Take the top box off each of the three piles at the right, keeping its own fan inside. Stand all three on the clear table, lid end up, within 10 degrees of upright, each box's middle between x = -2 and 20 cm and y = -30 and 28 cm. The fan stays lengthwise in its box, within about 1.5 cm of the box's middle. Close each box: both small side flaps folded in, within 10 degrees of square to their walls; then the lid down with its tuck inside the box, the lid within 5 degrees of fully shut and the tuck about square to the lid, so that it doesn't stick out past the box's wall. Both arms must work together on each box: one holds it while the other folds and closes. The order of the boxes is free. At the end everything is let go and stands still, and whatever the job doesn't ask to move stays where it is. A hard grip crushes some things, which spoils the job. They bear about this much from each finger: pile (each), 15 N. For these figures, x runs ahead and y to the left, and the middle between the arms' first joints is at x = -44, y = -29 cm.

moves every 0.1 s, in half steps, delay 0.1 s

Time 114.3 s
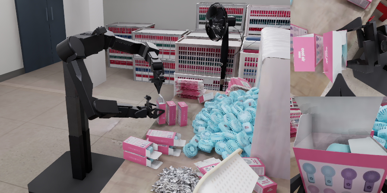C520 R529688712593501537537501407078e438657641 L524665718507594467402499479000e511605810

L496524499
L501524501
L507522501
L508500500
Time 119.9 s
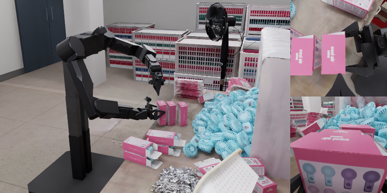C520 R530691712593499537537500407079e439658643 L523668720510585449402499479000e504611820

R492520500 L495492528
R492520500 L496494527499500499500
R493520499 L499494521496500499500e482500524
R493518499 L498496523e482502524
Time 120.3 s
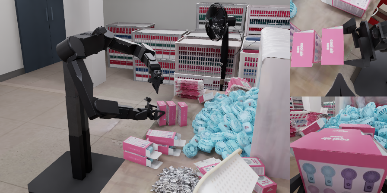C520 R530691712593499537537500407079e439658643 L522666724511583446402499480000e501610825

R493518499 L498498523
R493518499 L500494523499498499500
R493518499 L502496518
R493516499499500501522 L502500516
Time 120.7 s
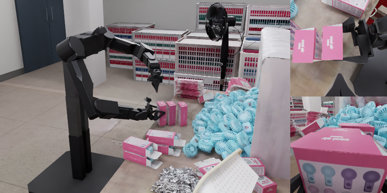C520 R530691711593500537537500407079e439658643 L521665727511582444402499479000e499610828

R493512502499500501522 L500502508
R494512500500500503513 L502502507
R496508501 L502502507
R497506500 L502502507
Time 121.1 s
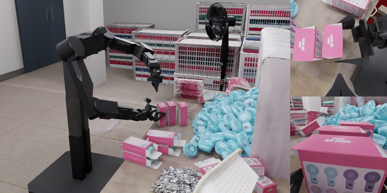C520 R530692711593500537537500407098e438658644 L521665727511582444402499479000e498609828

L502502507
L503500506
hold
hold
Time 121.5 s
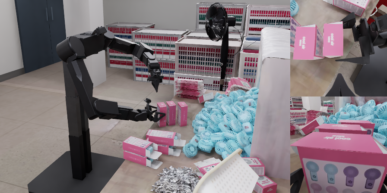C520 R530693711593500537537500407098e438658643 L521665728511583445402499479000e498609829

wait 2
R484498490 L497486511
R467498479 L495474523
R446486470 L495464528
R439478460 L495464526
R454476475 L497470511
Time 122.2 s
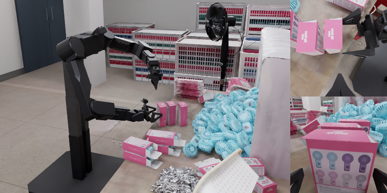C520 R523693708593501536536501407098e433658639 L520662733511583445402498478000e495606833

R462460491 L499468513
R460448492 L495464517
R462448494 L502470516
R470470488 L504482504
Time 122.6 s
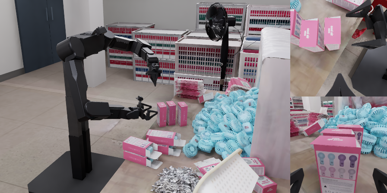C520 R516686704593500537537501407098e427657633 L519657737511583445402498478000e493603837

R480478495 L500492494
R483480497 L498494493
R483482495 L500494494
R483484495 L500494494
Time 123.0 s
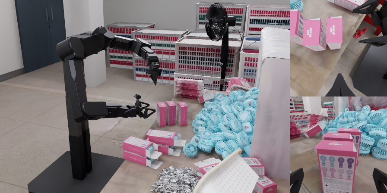C520 R513683703593500537537501407098e425656629 L519656737511582445402499478000e492602838

R483484495 L500494494
R486486495 L500498497
R490490496
R493494496e486502495
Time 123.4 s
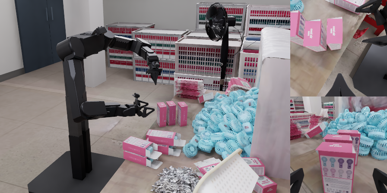C520 R512681702593500537537501407098e423656628 L520655737512582444402499478000e493602838

R494494497e487502496
R496494493
R500488494
R501488493
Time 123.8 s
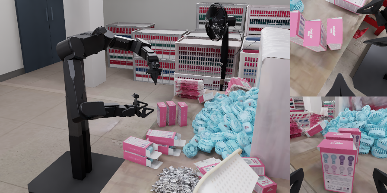C520 R510682703593501537537501407098e422656628 L520655737512582444402499478000e493602838

R501490493
R501494493
R501496499
hold
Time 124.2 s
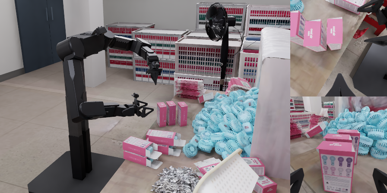C520 R510681702593500537537501407098e422656627 L520655737512582444402499478000e493602838

hold
hold
hold
hold
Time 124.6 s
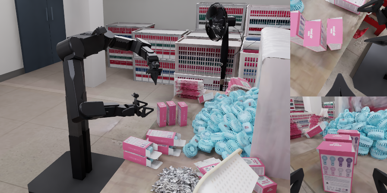C520 R510681702593500537537500407098e422656627 L520655737512582444402499478000e493602838

hold
hold
hold
hold
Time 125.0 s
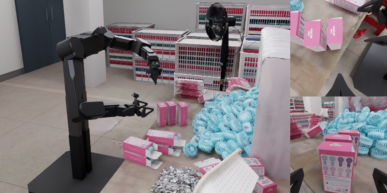C520 R510681702593500537537500407098e422656627 L520655737512582444402499478000e493602838

hold
hold
hold
hold
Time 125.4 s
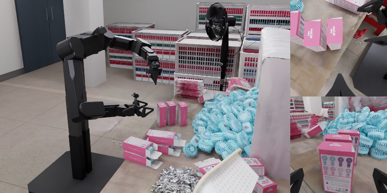C520 R510681702593500537537500407098e422656627 L520655737512582444402499478000e493602838

done
